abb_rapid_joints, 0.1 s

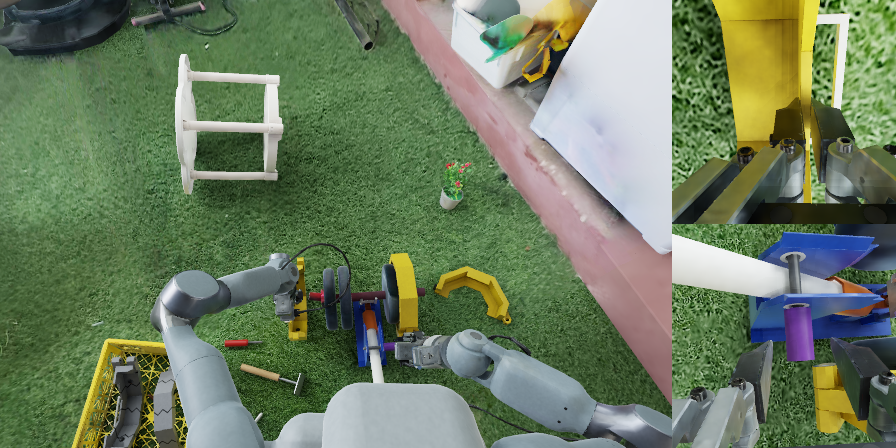R joints -47 31 -31 120 -7 -32 -36, 285 -94 206, 19 42 -89, 96 9 25, 39. L joints -5 -60 97 -65 35 -25 30, 441 232 35, -1 -1 -100, -10 99 -1, 6. Camera 63 58 1472, 43 2 -90, 3 -100 -1
T_ROB_R: MoveAbsJ [-46.6,30.9,-30.5,120.3,-6.7,-32.1,-36.4], vmax, fine, tool0;
T_ROB_R: g_MoveTo 38.7;
T_ROB_L: MoveAbsJ [-5.5,-59.9,97.5,-64.7,35.3,-24.8,30.2], vmax, fine, tool0;
T_ROB_L: g_MoveTo 5.5;

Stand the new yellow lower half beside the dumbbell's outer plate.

T_ROB_R: g_MoveTo 39.6;
T_ROB_L: MoveAbsJ [-5.0,-60.5,97.5,-63.8,35.4,-24.6,30.1], vmax, fine, tool0;
T_ROB_L: g_MoveTo 22.6;
